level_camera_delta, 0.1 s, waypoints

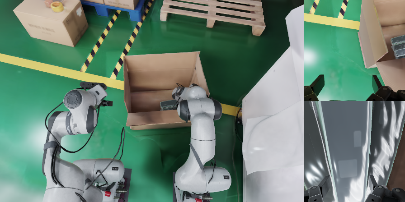R 236 1406 687, -29 93 -21, 14 -17 -97, 72. L -271 883 499, 4 89 46, 100 0 -8, 88. Camera 1464, 1 86 50, 100 -1 0

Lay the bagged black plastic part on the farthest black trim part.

R498472501500500500501
